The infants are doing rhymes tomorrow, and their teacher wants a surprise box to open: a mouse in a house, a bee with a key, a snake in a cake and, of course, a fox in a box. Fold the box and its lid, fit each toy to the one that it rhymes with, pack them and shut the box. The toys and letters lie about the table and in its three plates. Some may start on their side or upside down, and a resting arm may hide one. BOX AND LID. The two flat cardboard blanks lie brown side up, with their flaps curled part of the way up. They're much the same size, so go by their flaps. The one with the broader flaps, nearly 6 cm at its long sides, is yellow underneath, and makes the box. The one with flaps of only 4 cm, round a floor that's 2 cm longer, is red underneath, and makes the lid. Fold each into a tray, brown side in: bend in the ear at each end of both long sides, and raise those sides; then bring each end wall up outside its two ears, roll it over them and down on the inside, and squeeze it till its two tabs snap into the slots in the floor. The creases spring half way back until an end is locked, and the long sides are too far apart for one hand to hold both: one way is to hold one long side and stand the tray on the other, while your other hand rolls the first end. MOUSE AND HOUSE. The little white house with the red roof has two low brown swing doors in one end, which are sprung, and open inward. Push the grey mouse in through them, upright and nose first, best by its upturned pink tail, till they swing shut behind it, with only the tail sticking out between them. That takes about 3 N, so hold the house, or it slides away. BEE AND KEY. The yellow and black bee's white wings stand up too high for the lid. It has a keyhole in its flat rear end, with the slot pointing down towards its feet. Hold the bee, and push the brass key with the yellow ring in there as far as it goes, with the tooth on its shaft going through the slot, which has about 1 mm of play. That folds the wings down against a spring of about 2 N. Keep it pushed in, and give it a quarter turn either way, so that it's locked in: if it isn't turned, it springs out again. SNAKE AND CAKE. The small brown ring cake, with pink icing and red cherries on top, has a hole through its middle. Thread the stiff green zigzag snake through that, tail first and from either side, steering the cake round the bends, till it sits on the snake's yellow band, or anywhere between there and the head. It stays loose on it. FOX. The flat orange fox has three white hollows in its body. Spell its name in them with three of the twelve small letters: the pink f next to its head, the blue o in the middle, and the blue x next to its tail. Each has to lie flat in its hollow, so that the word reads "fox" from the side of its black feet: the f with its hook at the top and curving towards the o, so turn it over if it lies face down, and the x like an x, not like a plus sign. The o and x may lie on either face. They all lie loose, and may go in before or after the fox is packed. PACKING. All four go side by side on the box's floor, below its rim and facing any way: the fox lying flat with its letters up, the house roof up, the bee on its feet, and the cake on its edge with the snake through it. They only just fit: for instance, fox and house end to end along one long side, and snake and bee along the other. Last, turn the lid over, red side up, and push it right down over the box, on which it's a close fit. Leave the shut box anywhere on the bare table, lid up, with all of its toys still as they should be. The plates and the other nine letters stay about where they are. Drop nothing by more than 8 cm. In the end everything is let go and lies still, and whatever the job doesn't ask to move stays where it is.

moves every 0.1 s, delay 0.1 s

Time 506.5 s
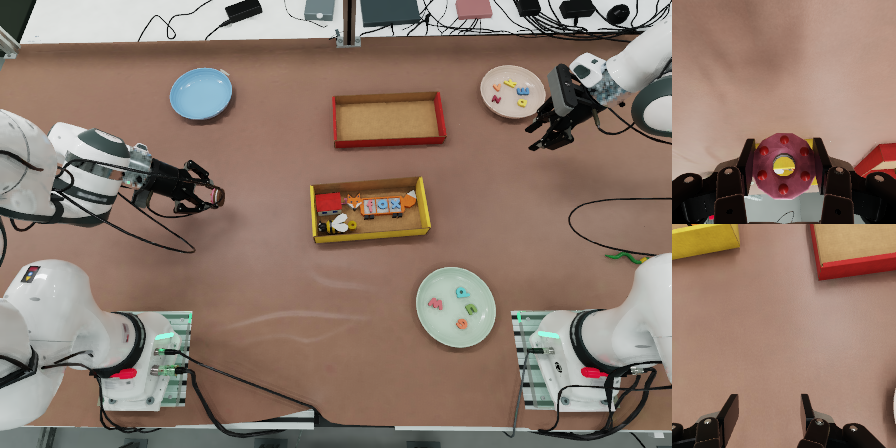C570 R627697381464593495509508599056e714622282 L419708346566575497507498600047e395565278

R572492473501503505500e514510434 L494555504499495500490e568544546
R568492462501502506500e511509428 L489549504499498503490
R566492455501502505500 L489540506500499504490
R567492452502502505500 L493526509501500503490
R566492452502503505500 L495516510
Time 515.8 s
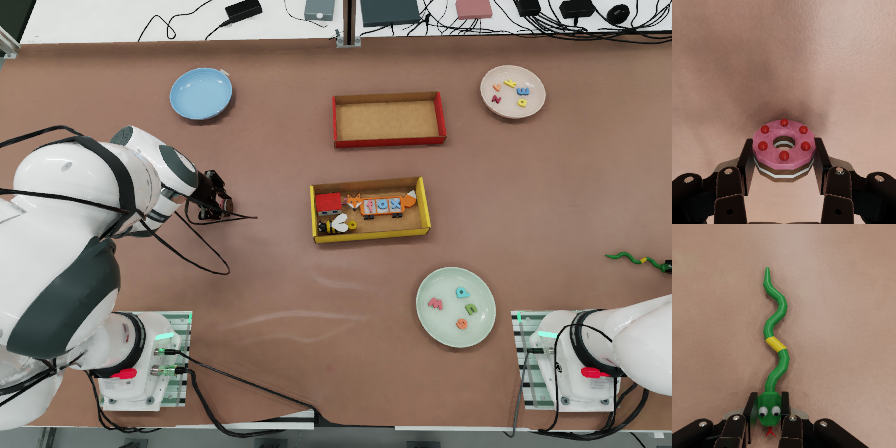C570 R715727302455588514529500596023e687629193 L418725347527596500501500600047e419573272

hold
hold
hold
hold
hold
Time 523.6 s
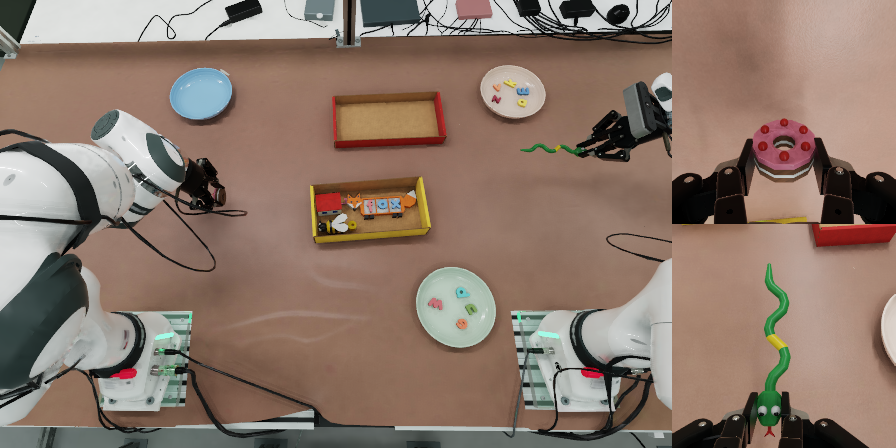C570 R653698375451587505508498600023e717619256 L417712351526596502503497600047e414569265

R431499529498498497490 L537454504496497500490
R430499527498498497490 L549469519498496504490
R430499527499498496490 L561484529499496506490e502501515
R430500528499498496490 L567493532498496505490e502502530
R430500530499498496490 L569496536498495503490
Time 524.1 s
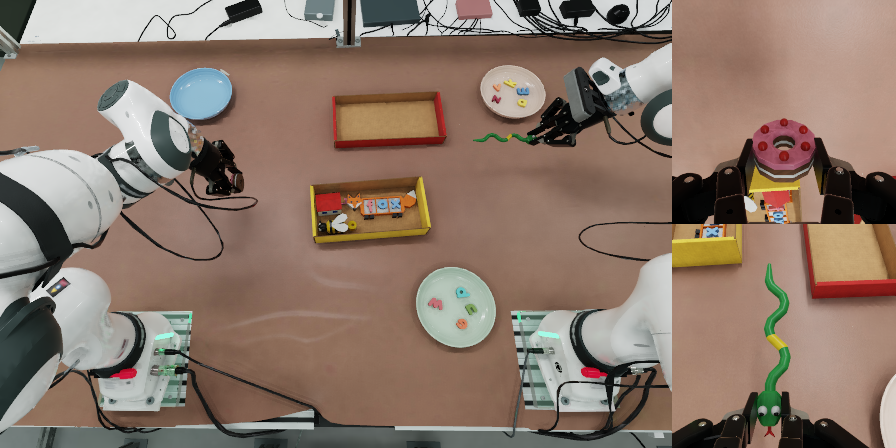C570 R623698383450587501502500600023e713618280 L436699354529596501501499600047e412568256

R429500531499498496490 L572495540499494500490
R428499522500498496490 L574491542499494499490
R427498513500498496490 L574490543500493500490
R426498503501498496490 L574492542501493501490
R426497499501498496490 L575497542501493503490
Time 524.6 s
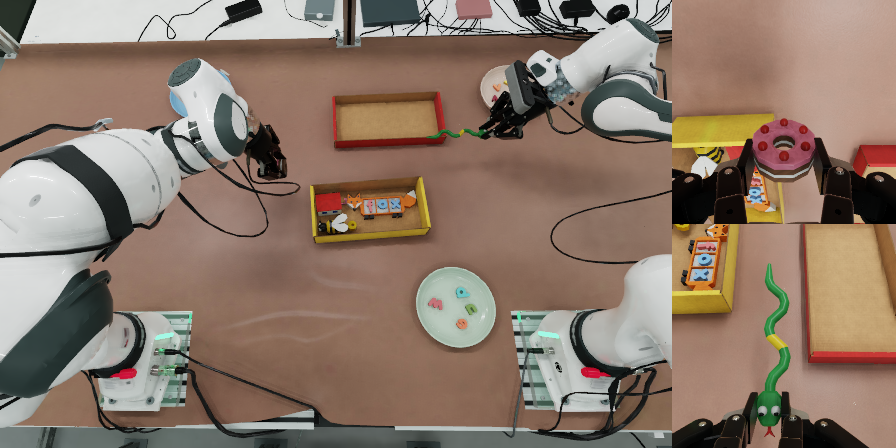C570 R592699388450586497496501600023e703617302 L464699365531595499497501600047e421574266

R426497498501498496490 L567518537502493504490
R426497499501498496490 L559537533502494504490
R425497500502498496490 L548540528502495503490
R423497501502499497490 L542533525502496503490
R428510503502499497490 L530513522503496501490
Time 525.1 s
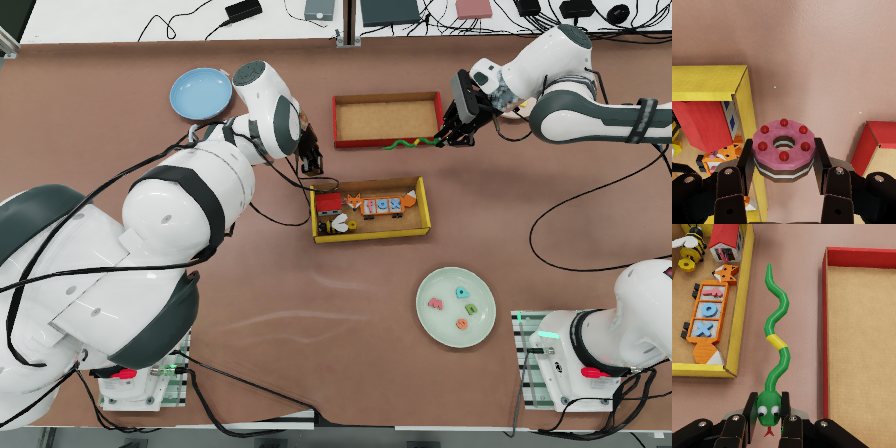C570 R561699382450586493490502599023e689617317 L486711371528596499494503600047e436588271

R434523505502500497490e441495535 L522494520503496500490
R448527508502501497490e447498529 L515482517503496499490
R458525511502502497490 L512477515502496498490
R476511514503503498490 L511476513502496498490
R488499516503503498490 L509477513502496498490
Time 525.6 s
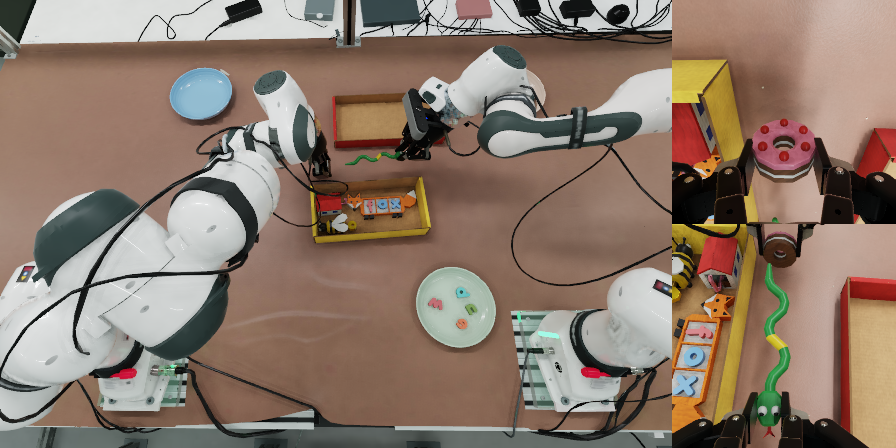C570 R539710378452587491487503599023e671619329 L490717374526597500494502600047e441596273

R496492516503503499490 L508480510502497498490
R500490515502503499490 L504486505
R500491513502503499490 L501492500
R500491512502503499490 L500496496
R499491510 L499498495
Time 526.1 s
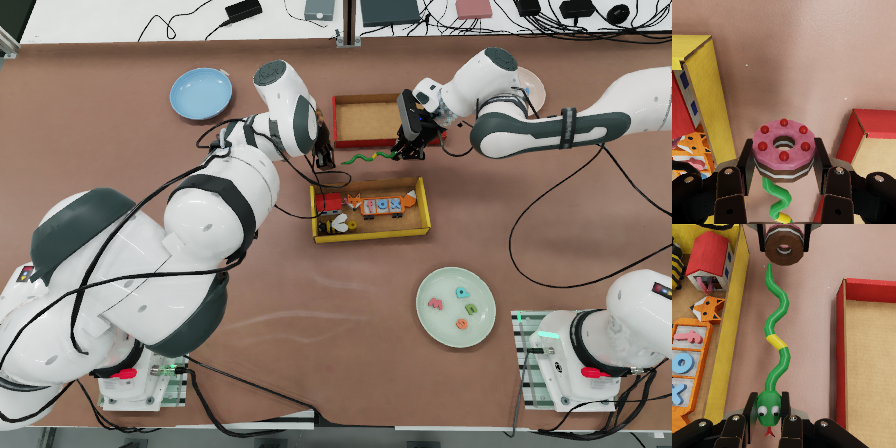C570 R537711380452587492488502599023e668619331 L493712378528596503491500600047e441596274

R499493506 L498499495
R498495503 L497500496
R498497500 L496500496
L496501497
L496500498
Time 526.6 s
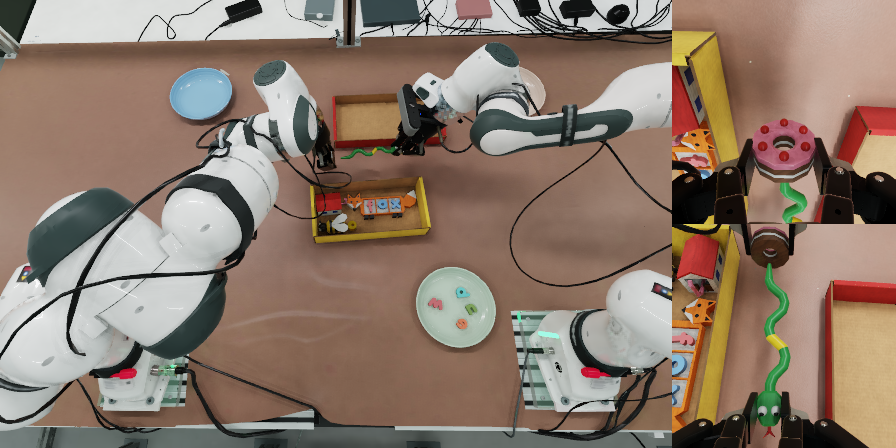C570 R537709382453588495490500600023e668617330 L493712377529596503490500600047e441595273

L498500500
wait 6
L503500502
L505499503
L508499503
L511498504
L512499504
